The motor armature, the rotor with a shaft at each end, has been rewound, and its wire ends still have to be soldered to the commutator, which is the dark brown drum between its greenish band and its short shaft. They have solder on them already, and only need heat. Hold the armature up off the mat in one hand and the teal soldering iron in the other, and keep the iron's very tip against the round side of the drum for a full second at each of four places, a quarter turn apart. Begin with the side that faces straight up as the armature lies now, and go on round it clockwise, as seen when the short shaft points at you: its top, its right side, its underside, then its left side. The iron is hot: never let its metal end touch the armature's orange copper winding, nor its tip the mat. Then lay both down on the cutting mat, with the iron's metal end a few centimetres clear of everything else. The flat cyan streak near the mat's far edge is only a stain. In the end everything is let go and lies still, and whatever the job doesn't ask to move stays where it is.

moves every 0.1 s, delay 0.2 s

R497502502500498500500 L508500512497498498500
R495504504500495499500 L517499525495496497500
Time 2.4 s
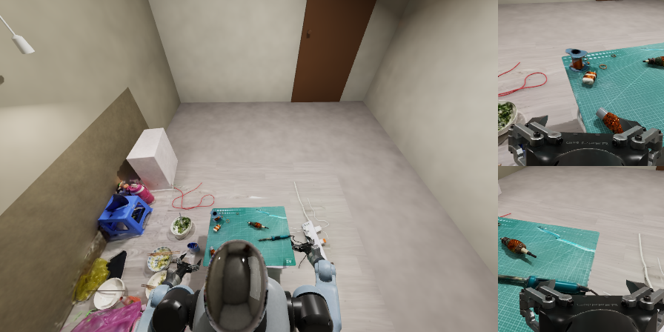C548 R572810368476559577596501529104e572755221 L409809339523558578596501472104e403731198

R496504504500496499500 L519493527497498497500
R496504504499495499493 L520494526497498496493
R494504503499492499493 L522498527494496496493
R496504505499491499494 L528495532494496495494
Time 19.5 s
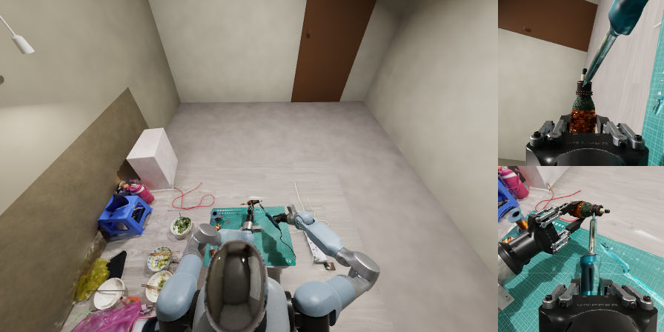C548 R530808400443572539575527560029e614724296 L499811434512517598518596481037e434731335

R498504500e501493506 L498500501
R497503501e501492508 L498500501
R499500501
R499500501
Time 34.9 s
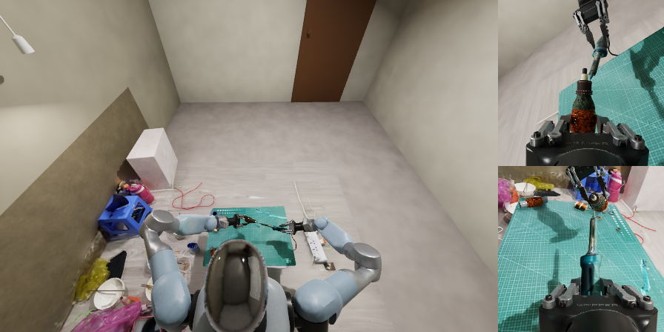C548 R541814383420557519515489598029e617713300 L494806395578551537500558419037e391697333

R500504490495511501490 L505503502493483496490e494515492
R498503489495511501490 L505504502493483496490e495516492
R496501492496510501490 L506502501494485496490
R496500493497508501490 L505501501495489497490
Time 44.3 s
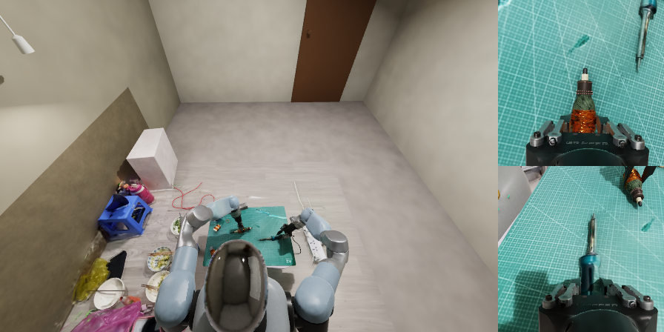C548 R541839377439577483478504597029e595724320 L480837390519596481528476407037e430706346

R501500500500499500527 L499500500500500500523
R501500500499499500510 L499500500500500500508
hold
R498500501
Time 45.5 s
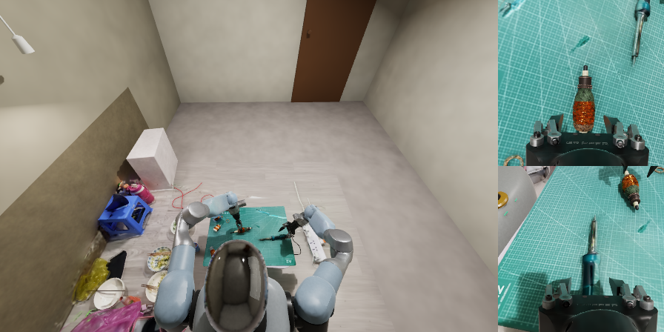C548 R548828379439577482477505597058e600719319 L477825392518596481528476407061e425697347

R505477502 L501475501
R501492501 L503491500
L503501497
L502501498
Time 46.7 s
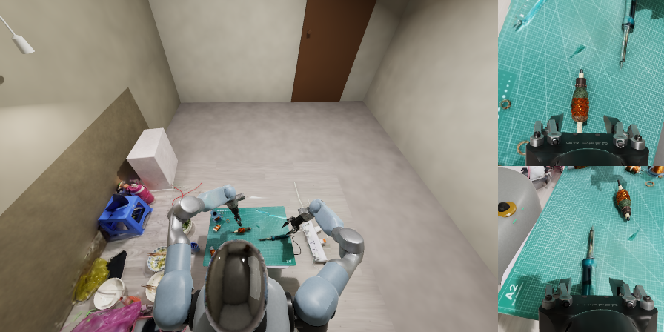C548 R551818380439577482477505597058e605713317 L476814393519596481528476407061e421688347

hold
hold
hold
hold
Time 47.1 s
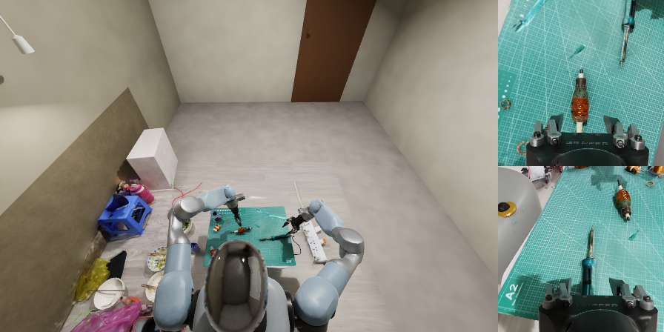C548 R551818380439577482477505597058e605713317 L476814393519596481528476407061e421688347

done
